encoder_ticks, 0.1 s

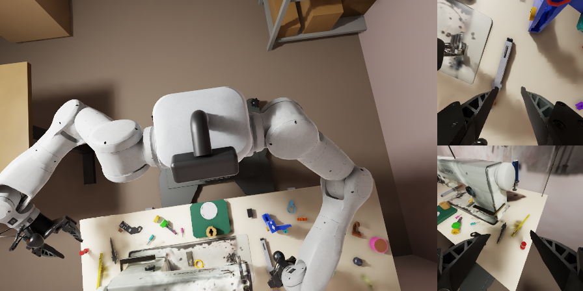R joints -132 -52 152 -91 18 14 80, 252 -508 150, 69 40 -60, 49 -87 -2, 82. L joints 47 -46 -39 -93 33 -28 -89, 434 200 63, 8 -3 -100, -41 91 -6, 49. Camera 113 18 1047, -16 2 -99, 14 99 0
547,1454,3777,1010,2249,2208,2962,82,2577,1521,1608,984,2422,1729,1037,49

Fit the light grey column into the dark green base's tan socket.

547,1454,3777,1010,2249,2208,2962,82,2460,1429,1718,1129,2399,1573,1030,48
